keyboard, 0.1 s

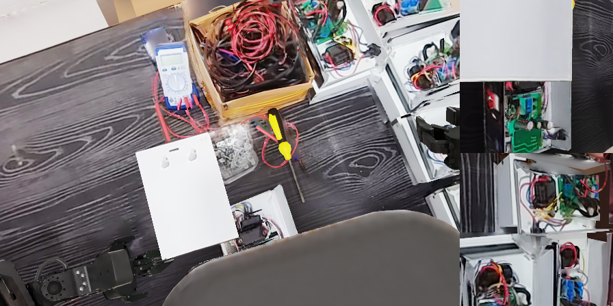R 352 718 234, -19 75 63, 96 0 29, 49. L -120 820 3, 73 64 22, 28 0 -96, 2. Camera 939, 0 97 24, 100 0 0

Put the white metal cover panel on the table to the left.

L> a17 f1 s5 x2
